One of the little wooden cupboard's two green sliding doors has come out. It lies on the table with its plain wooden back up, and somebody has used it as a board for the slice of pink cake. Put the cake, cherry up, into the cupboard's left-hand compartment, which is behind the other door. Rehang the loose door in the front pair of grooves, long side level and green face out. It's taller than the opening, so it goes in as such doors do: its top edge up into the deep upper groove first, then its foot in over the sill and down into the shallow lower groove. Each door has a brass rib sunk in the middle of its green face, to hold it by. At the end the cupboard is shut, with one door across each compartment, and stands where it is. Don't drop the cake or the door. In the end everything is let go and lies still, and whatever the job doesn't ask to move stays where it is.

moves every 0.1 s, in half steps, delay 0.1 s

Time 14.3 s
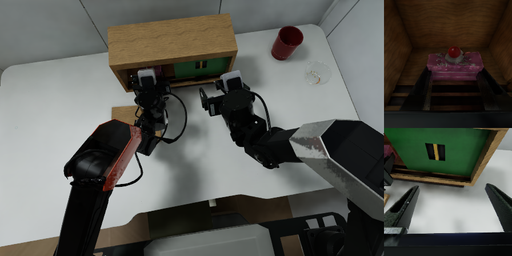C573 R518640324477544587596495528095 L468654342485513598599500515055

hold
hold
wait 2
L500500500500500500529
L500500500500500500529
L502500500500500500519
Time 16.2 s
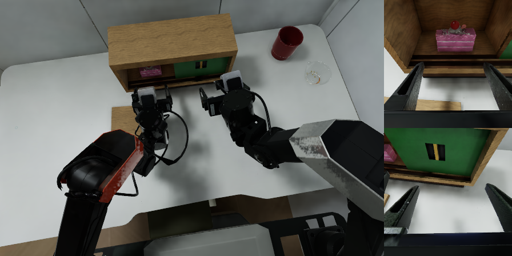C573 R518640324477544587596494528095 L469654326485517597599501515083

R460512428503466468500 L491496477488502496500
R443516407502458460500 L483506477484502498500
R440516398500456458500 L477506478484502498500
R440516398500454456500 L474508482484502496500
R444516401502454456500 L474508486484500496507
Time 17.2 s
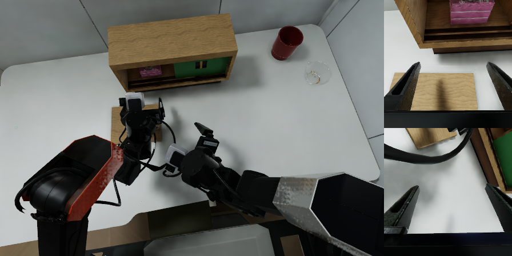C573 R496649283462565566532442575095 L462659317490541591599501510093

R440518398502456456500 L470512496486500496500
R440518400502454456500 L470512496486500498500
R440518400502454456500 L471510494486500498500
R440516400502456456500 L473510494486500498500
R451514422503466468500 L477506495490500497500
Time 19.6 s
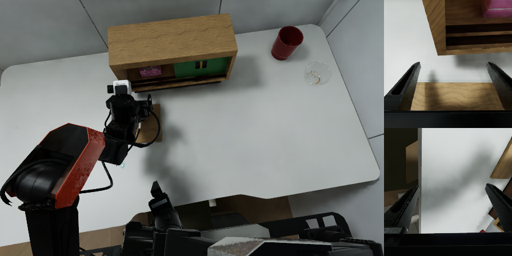C573 R479664246477584549464446576095 L453667324493555583600499509093

R500540484494500497500 L500530500
R502534488494500497500 L500516488496500501500
R501524490 L499508476
R499510494 L494504455486494500500
R499504496 L491502438476490499500
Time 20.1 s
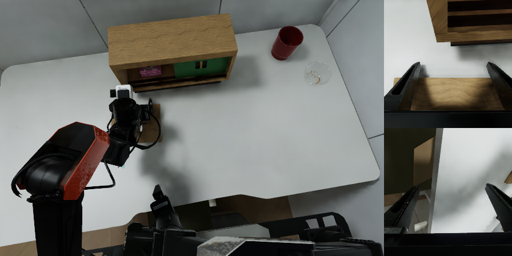C573 R479671244479586547463449578095 L452672322492558581599500510093

R499502496 L493498420464470495500
R499502496 L499498409461452492500
R499502496 L524502400459464490500
R499500496 L545506399459478488500
L551510396458492486500
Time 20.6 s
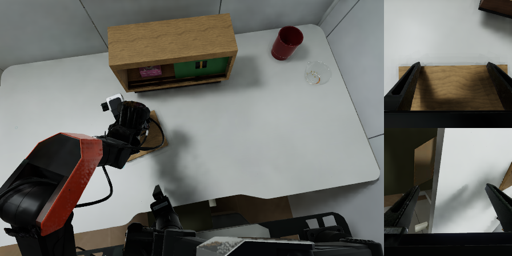C573 R479672243479586547464449578095 L451670304476577559591497541093

L556512393458504486500
L552512392458506486500
L550514390456506486500
R500500500 L500500500500500500500
L500500500500500500500
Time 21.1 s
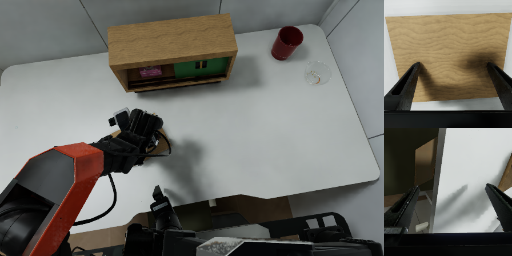C573 R479672243479586546464449578095 L461669287484591538590497543093

L493506505
L500508486492498499500
L501504494
L501504496
L502504498
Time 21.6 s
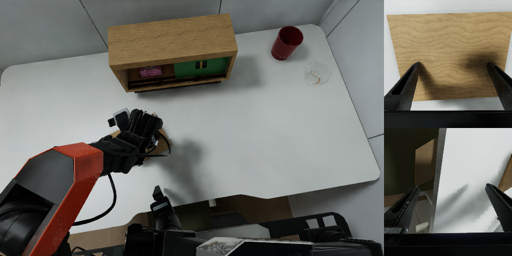C573 R479672243479586546464449578095 L460669287484591538589497545093

L502504498
L502504498
L499484504
L495466509
L478462543500498500500
L463466573500496502500
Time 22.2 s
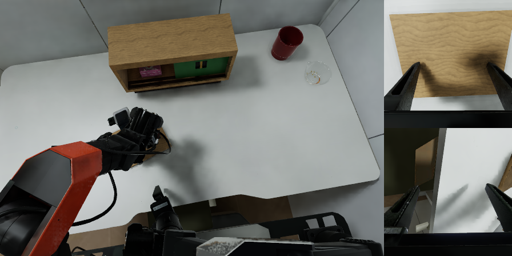C573 R479672243479586546464449578095 L459667288484592535590499544093

L449486586499492504500
L448506579495492503500
L462518551496494501500
L473520532
L486512512
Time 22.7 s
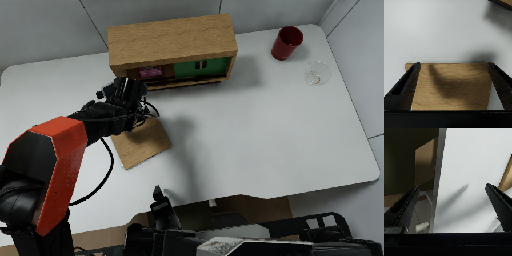C573 R479672243479586546464449578095 L451664304481592534588500548093

L493506505
L496500501
L496496501
L496496501
L498496502
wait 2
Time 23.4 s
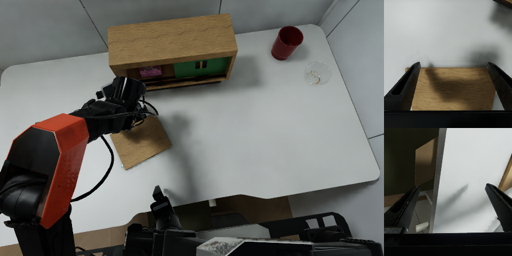C573 R479672243479586546464449578095 L450666305481592534588501548093

hold
L500512502
L498524502
L498534500
L499540496
L506530485
L511516477
L524508459490506497500
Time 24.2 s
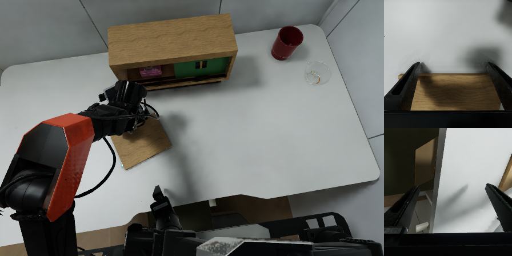C573 R479672243479586546464449578095 L450671305481592534588500548093

L540502447483514491500
L544500430481512491500
L542500421483508493500
L543500413483506493500
L541500413483504493500
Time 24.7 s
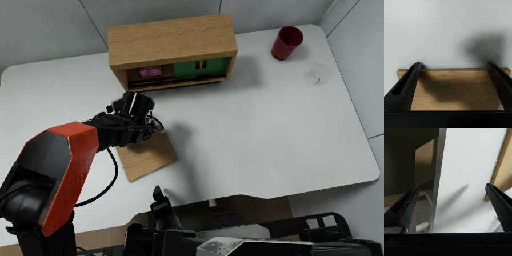C573 R479672243479586546464449578095 L457672292488596525590500543093

L541498415483502493500
L541500413483502493500
L541500415483504493500
L541500415483504493500
L535500424485502494500
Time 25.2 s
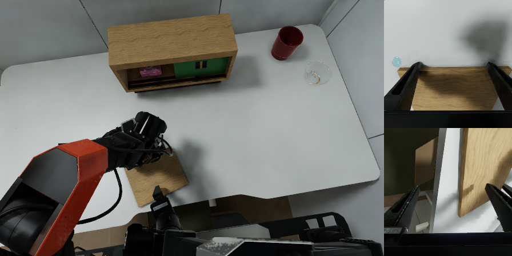C573 R479672243479586546464449578095 L466672274495599512590500543093

L532500432487502494500
L522500449490504497500
L516500462492504499500
L509500479
L504502486
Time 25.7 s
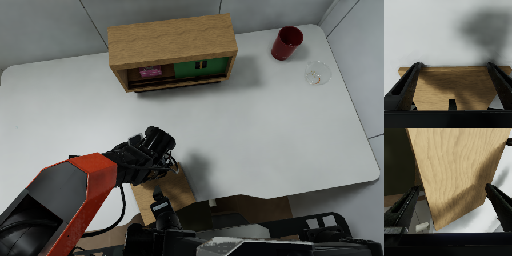C573 R479672243479586546464449578095 L471672263498600504591500542093

L501502492
L501502492
L503502494
L503502494
L501500494
L501500496
hold
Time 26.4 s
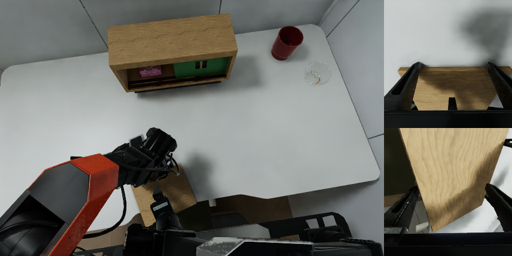C573 R479672243479586546464449578095 L472672262498600503591500541093

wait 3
R497500504
R497500510
R500484502506502503487
R503470494509502505487
R503460490513500508479
R501454492515500508485
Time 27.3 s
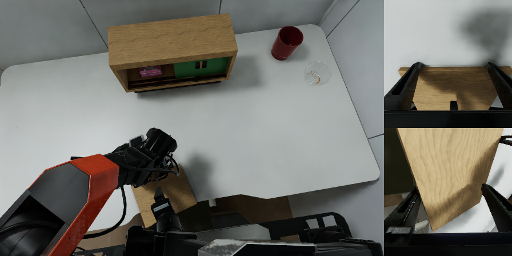C573 R480670243478584549464446577080 L472672262498600503591500541093

R499456496515500508479
R498460498515500508485
R498462502515500508479
R497464504515500510485
R497464508515500510479
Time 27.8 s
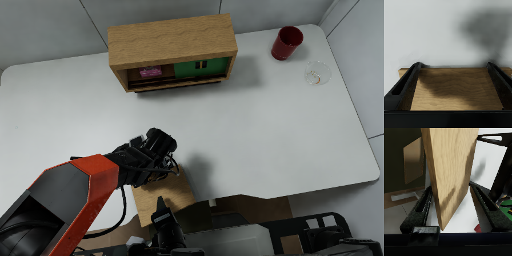C573 R480661241474576559467435569047 L472672262498600503591500541093

R497468508515500508486
R496470512515502506479
R494474511513500506485
R497484506507500505477
R500494500504500503484
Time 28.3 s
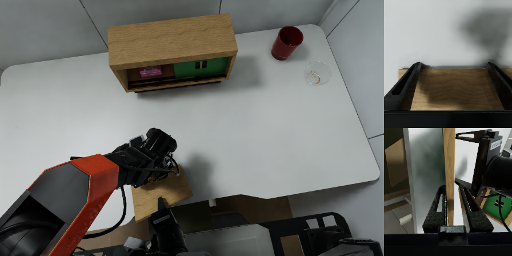C573 R479655244470568567472426562013 L472672261498600503591500541093

R502498500502500500493
R500498500502500500493
R500496500502500500493
hold
hold
hold
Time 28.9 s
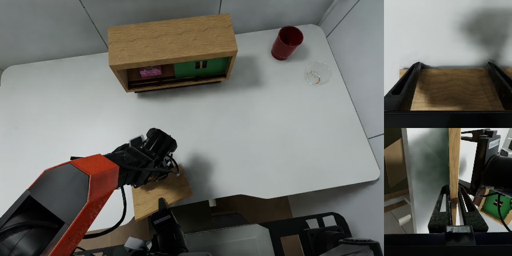C573 R479655244470567568472426561009 L472672261498600503591500541093

hold
R502496502 L485478508510506497500
R506496503498500502493 L470456514521514497500
R536476527490502503493 L463436521531516498500
R564460550480504501493 L465426529537514497500
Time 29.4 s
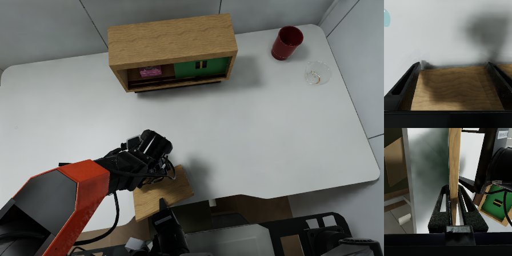C573 R481655244469568567471426561009 L469668262499600509594498534093

R584444573475508503493 L476428525539516497481
R588444579473510504493 L483434522538514499481
R588446579467512505493 L495438520542514504470
R585450583463514507493 L505440519544516506480
R572456589454516510493 L528442514551520511465
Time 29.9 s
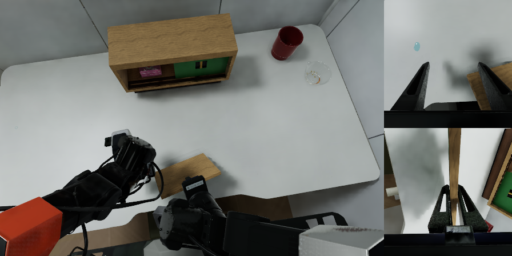C573 R499644258470582549475444579009 L464655268499592540598493519063

R558460591448520511493 L543444512556522516474
R527464591448524513493 L564454505556526520468
R504470583450524513493 L577462501553524524480
R484478572454520512493 L593474497551522527489
R476482565456518510493 L602486492548522533500
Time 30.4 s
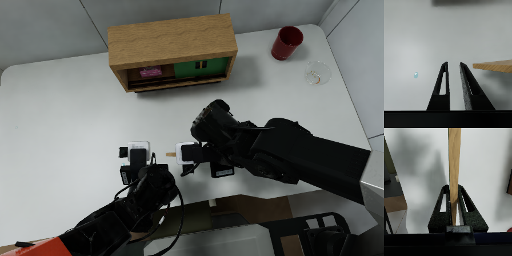C573 R507636276466593513490483598009 L474642272493561579600506504015

R472480555465516507493 L613498490545522537500
R473482547475512506493 L619506487543522540500
R482490528485506504493 L597516488530516533500
R492496515495504503493 L572522488517512523500
R497498504 L539520508508506513500
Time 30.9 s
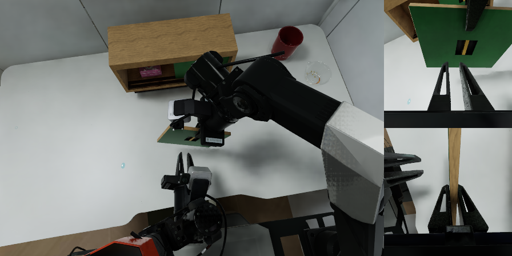C573 R502632285463593495499505600009 L496638272493526596594535497015

L516514527
L503510523
L496504514
L499500506
L499498504
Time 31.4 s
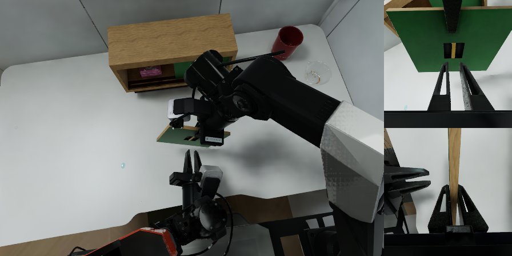C573 R502632285463593495500506600009 L499640274494523597592538496015

L499498504
L499500504
hold
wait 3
L500502512
L501504524502498500500
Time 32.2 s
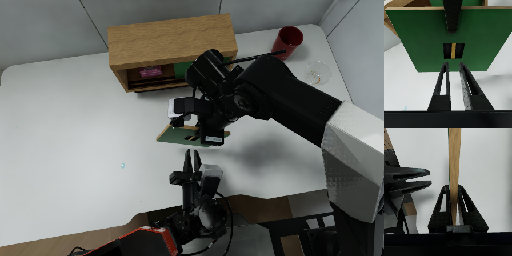C573 R502632285462592495500506600009 L500640275494523597592538497015

L497504534
L499506538
L497506536
L496504530
L497504522
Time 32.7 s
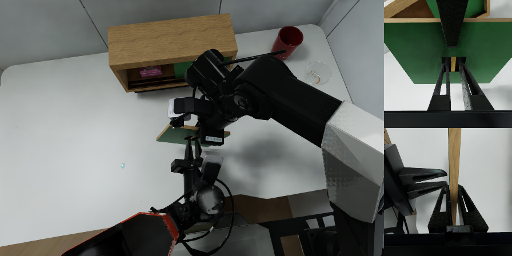C573 R502632285462592495500506600009 L500640282494522597592538497015

L498504514
L499502508500498500486
L498502502500498500486
L498502502500500500495
L498502500500500500495
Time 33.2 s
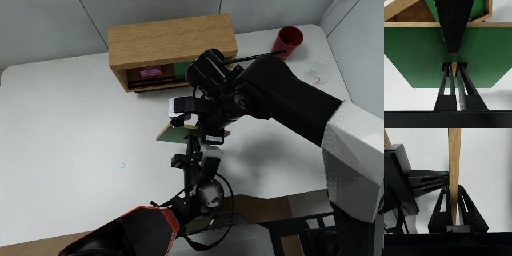C573 R502632286462592495500505600009 L500640285493522597593538498006

L498502500500500502495
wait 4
R500500500500500500528
R500500500500500500528
R502502500500500498520
hold
R502504500 L500496500
L500496500
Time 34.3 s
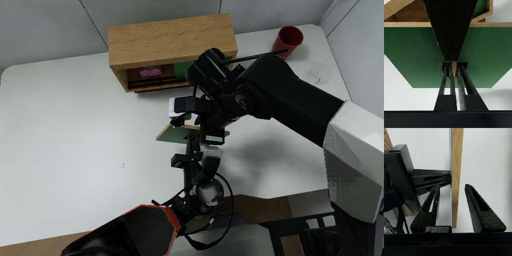C573 R502631286462592495500506600035 L500641285493522597592539498006

L502494500
R504490501 L500496500
R510476501
R517454507
R523438507
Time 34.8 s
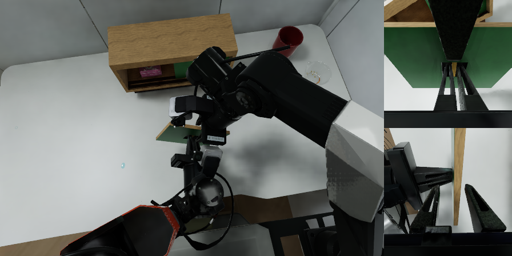C573 R503629285463593494500507600035 L500641285493522597592538498006

R539458510503504505500 L479504517499496492495
R549486507503508505500 L459506534498492484495
R581504481502516502500 L436510566496486475495
R598502466503522505500 L427512588494484471495
R606500449505524507500 L426514605494482473495
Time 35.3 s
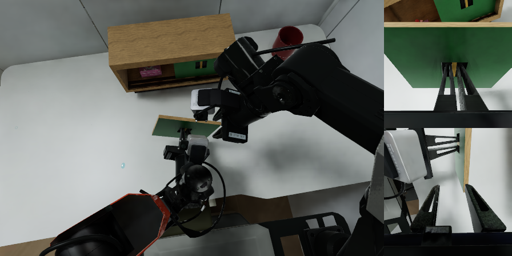C573 R515624285461592498507505600035 L493643292493526596596527500006

R604500440505524507500 L431512611496480475495
R582502447503520505500 L435516612496482475495
R564502461504514503500 L438520610494482475495
R533502483502508500500 L446516591495484481495
R515502492 L459510573498488488495
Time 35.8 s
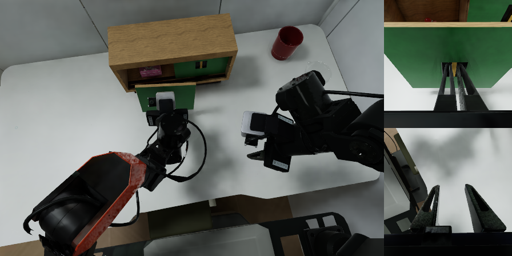C573 R533624274457590507522503598035 L481646316488533594599505511006

L476506551499494494495
L486502538
R499498504 L493494523
R499498504 L496484516
L499486510
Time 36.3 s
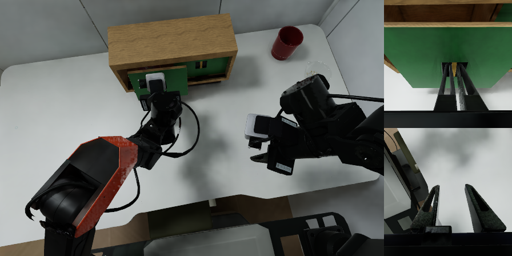C573 R534624273458590507523503597035 L476646326486535593599501514006

L499488506
L497494504
hold
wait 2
L497492506
L497486510
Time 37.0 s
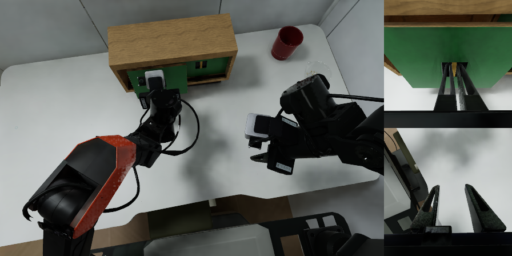C573 R534624274458590508523503597035 L476645327486535593599501514006

L497484510
L497484508
L499490508
L499490510
L499490510
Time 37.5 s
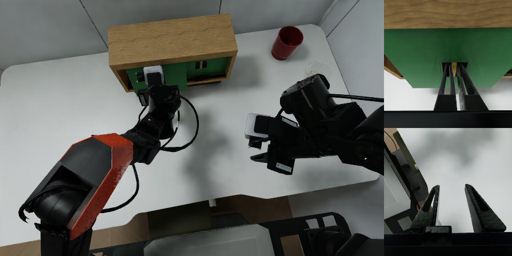C573 R534624274458590508523503597035 L476643328486536592599501514006

L498490512
L499492508
L497494504
L498490502
L500484502502500500495
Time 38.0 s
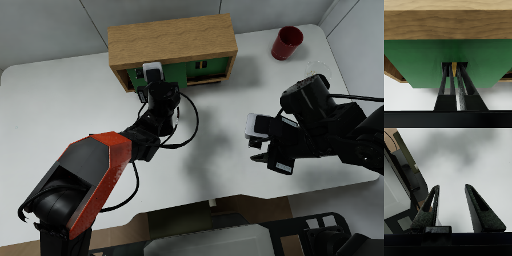C573 R534624274458590508523503597035 L476641330486535593599500514006

L500480502506500501495
L500480502506500501495
L500486502510500499495
L499492504512500500495
L499498506512500500495
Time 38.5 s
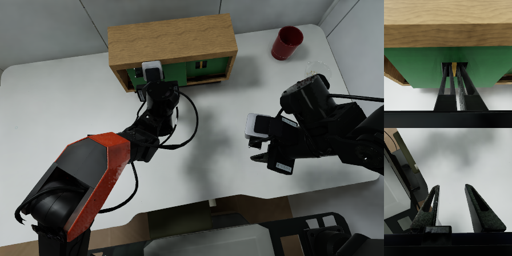C573 R534624274458590508523503597035 L476639330487530594599501514006

L499500506512498502495
L499506504508498501495
L500510502
L502510500
L500508498
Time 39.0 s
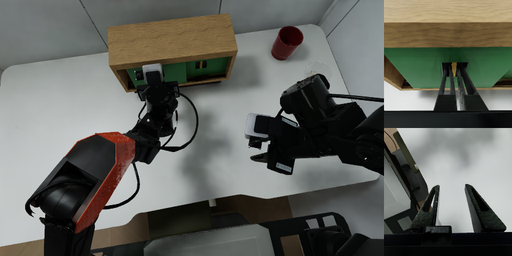C573 R534624274458590508523503597035 L476639331486525596599500514006

L500506498
L500504498
L500504498
L500504498
L502504498
hold
L500504500500500500514
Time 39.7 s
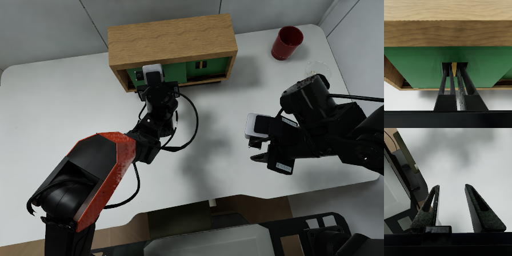C573 R534624274458590508523503597035 L476640331486525596599500514006

L500506500500500500509
L500510500500500500506
L500516500
L499522504
L499528506
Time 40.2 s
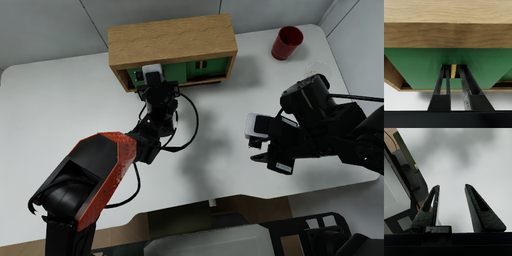C573 R534624274458590508523503597035 L476639332486523596599499515015

L499526508
L497518510
L495506509
L495504507
L486504500
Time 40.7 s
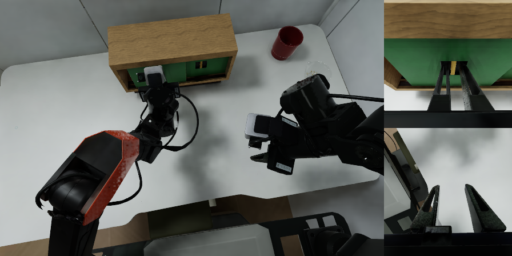C573 R534624274458590508523503597035 L476642332486524596599500515015

L475504492
L461504490
L455502491
L460498494
L468498497
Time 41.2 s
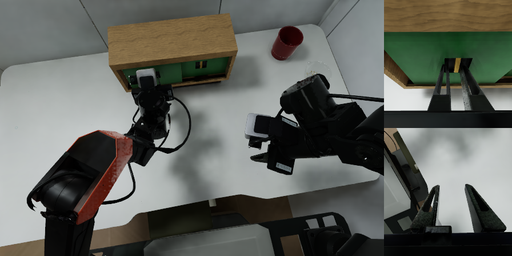C573 R534624274458590508523503597035 L470643331486524596599500514015

L482500499
L490500501
L494500501
L494502501
L494500499
L492500501
L494502501
L494502501
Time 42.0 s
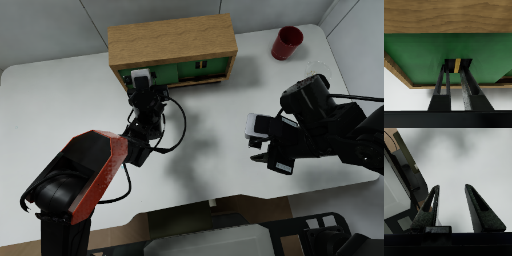C573 R534624274458590508523503597035 L468643331487524596599499513015

L494500501
L494500501
L494500499
L494500501
L494500501
L498500498
L503500496
L510494473
L515488450500500502500
L526462417496512501500
L549434398494528497500
L553424413499528496500
